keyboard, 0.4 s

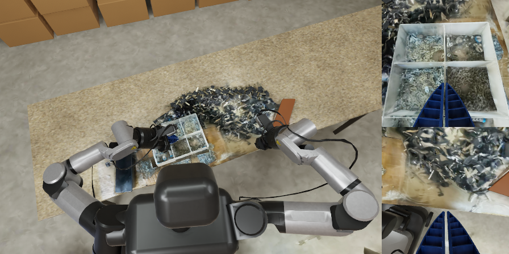R 285 1057 355, -15 94 30, 89 0 46, 4. L -92 1104 381, 64 73 23, 34 0 -94, 2. Camera 1171, -2 93 37, 100 2 0

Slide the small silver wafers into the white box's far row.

R> x1 L> a2 f9 w2 q1 x2
